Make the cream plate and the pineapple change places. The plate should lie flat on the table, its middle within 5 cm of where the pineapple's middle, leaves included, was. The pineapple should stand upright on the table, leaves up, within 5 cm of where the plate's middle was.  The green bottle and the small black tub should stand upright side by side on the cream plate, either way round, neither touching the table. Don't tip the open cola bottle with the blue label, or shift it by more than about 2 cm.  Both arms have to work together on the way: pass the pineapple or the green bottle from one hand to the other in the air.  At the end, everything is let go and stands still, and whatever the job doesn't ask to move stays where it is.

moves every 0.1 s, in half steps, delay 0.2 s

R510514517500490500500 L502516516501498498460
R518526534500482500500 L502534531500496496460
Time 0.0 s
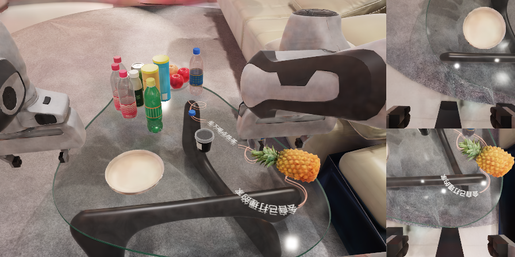C540 R552611367500600501599500511079e564526253 L426609352500600504599499515079e441526236

R539554567500464500500 L504570562499492491472
R555580595498450499500 L506602587499488487493
R567602618494438498500 L508628610497484481507
R570614632493432497500 L509640621495482481500
R571620641493430495500 L509644632493482480500
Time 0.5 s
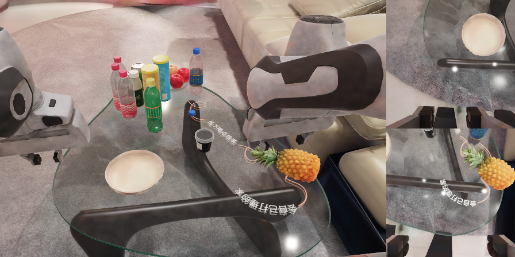C540 R558617376498600504595500532078e565523264 L426618361504600508598494519032e439523249

R569622644493428495500 L509646638495484481500
R571622645494428493500 L505646641495486481500
R569620644493428495500 L503648640496488483500
R566620646494430498500 L502648640496488483500
R566620646496430498500 L502646640498488484500
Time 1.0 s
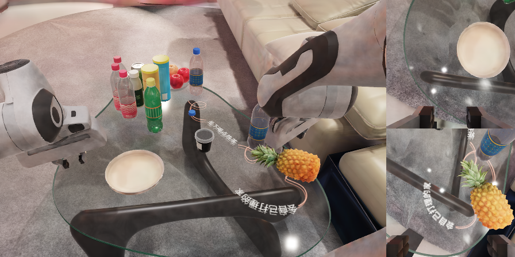C540 R572636398499600502572499570078e564521298 L428641382516598508594482530032e435521284

R558604625496440498500 L503626621499490487500
R552590602497452497500 L505604602500492489500
R533562571498470499500 L503570569501496492500
R516538544500484500500 L499540543502498494500
R504522526501492503500 L496518524
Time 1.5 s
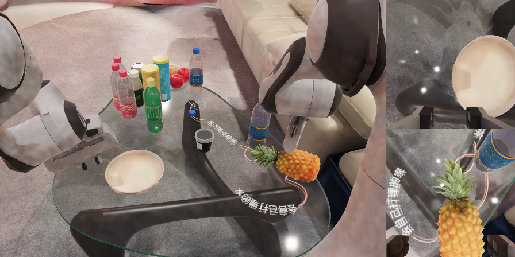C540 R582651417501600499544500590078e562529323 L429661400523597508590476537032e434531311

R500512515 L496508516
R500510511 L498504510
R501510509 L501506509
R501512507 L499508506
R502510505 L500508504
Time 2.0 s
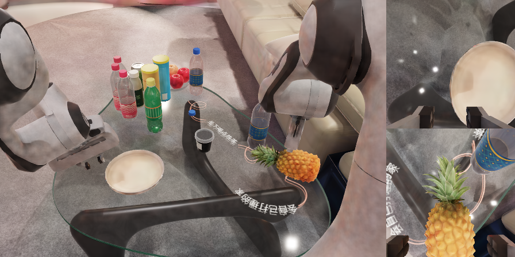C540 R582653419500600500541500591078e562531328 L429663403524597509589474537032e433533316

R502508505 L498506504
R501504503 L499504502
hold
hold
hold
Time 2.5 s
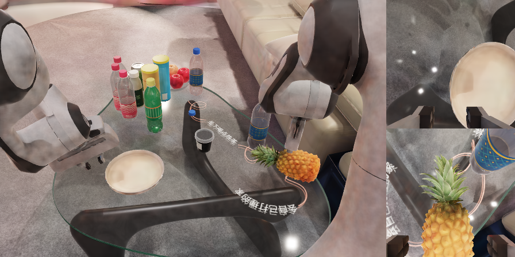C540 R583654420500600500540500592078e562532329 L429664403524597510589474537032e433534317

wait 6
R481512503 L504518502
R466524509 L509536504
R445546516500502500500 L515564506
R431566519499506497500 L520584509
R445578518499506497500 L519590512
R461584516499506497500 L516586513
R481582514499506497500 L511568515
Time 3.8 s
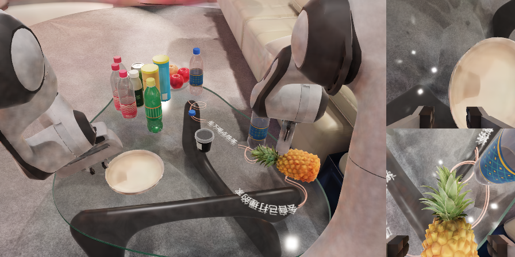C540 R574661422499600500540500592078e561535333 L432673403524597510589474537032e433538322

R495580511499506497500 L506552516
R500572511 L505536515
R500568511 L503526512
R500546511 L502516510
R500528511 L501510507
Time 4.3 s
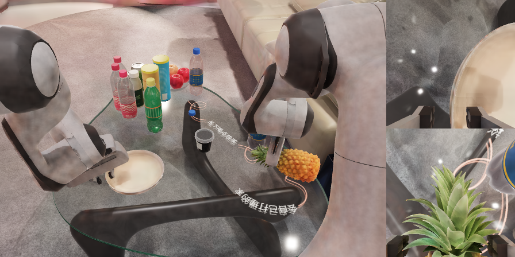C540 R572674422500600500541500591078e559541341 L434683404524597509589474537032e432545329

R500514511 L501506507
R498506510 L499504506
R499504508 L500504504
R498504506
R499506502
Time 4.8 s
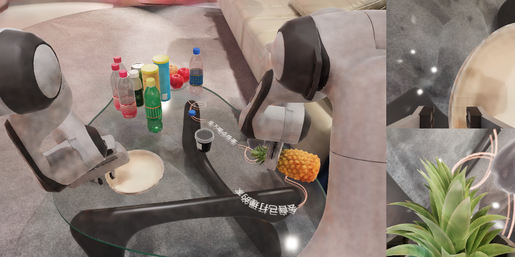C540 R572677423500600500541500591078e559544343 L434684405524597510589474537032e432546330

R500504500
hold
hold
hold
hold
